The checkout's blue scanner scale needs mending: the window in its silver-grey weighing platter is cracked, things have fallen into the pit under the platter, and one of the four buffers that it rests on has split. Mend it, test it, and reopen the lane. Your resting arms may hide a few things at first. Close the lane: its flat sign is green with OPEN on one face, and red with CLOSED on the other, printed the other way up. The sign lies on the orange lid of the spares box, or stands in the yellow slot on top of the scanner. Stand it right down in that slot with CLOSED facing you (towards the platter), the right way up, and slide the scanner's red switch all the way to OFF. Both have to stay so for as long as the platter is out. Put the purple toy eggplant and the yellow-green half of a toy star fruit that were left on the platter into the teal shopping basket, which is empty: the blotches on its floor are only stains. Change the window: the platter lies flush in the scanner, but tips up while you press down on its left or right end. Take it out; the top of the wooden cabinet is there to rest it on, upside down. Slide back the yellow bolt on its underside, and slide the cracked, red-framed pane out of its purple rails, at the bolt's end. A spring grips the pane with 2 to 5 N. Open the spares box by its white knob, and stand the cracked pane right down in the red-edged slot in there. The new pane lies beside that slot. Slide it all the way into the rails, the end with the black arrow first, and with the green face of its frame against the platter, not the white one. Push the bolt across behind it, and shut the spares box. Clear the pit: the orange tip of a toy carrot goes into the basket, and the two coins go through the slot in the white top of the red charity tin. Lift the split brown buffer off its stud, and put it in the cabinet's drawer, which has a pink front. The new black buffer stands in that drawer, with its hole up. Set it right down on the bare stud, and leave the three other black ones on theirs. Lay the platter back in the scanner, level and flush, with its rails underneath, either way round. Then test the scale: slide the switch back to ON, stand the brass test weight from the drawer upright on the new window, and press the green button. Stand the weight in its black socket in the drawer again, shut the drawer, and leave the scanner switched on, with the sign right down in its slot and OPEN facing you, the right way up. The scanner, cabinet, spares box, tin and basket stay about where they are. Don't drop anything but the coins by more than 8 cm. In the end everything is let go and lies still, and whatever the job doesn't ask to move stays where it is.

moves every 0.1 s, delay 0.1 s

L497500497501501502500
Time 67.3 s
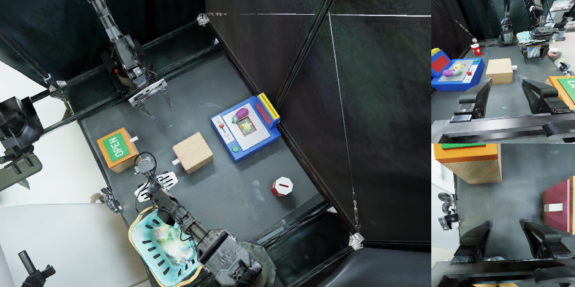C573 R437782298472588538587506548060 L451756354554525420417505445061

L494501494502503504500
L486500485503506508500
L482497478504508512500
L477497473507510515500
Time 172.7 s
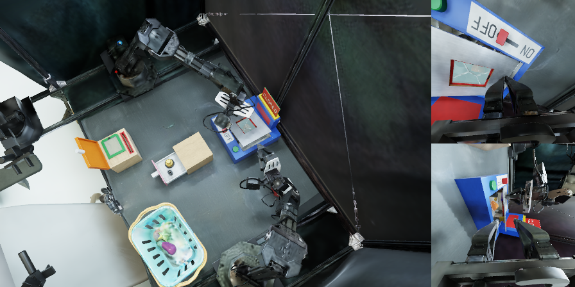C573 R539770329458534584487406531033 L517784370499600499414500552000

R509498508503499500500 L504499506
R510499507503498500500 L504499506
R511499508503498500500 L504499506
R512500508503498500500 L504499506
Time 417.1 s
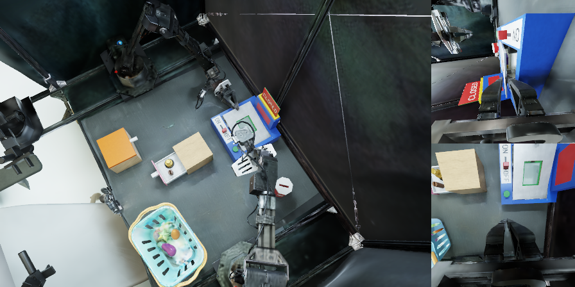C573 R522757316483594529588501548000 L522777371548520415491598518009

R483508534 L494494511
R484511535 L493492513
R485511533 L493490513
R485514532 L491488512501499501500
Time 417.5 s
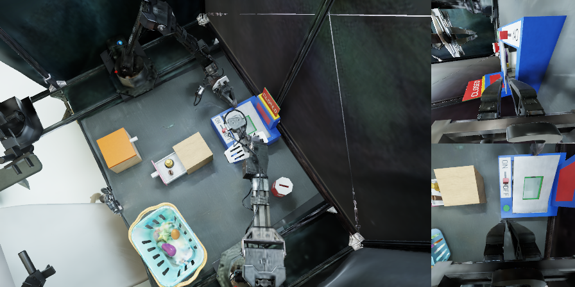C573 R517760326483594529588501548000 L520775374548520415492598519009

R486518532 L489485510503498501500
R487518529 L488486509504498501500
R489522525 L485488501507495500500
R490527523 L482489493511492500500
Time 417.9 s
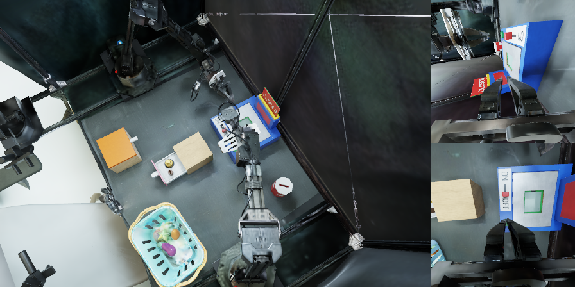C573 R512768336483594528588501548000 L517770377550523417492597522009

R492523519 L484491489510493500500
R495516513 L478494479512494501500
R497511509 L474496475513493502500
R498508506 L475497476512495502500
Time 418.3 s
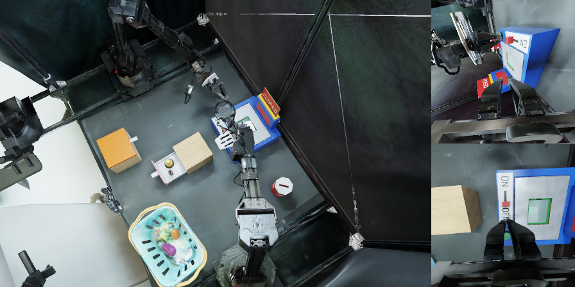C573 R510777341483594528588501548000 L510766372559535428489593536009

R498502504 L474501474512496503500
R499499503 L473502475513496504500
R500496502 L472502473512497504500
R500497501 L470503472512499505500
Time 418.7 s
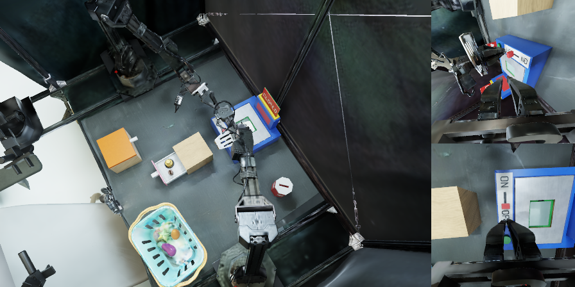C573 R510779342483594528588501548000 L500764363561546436485587548009

R500496502 L470505473513499507500
R500496502 L471506474513500507500
R499496502 L473503471513501507527
R500496501 L474500470514502506527
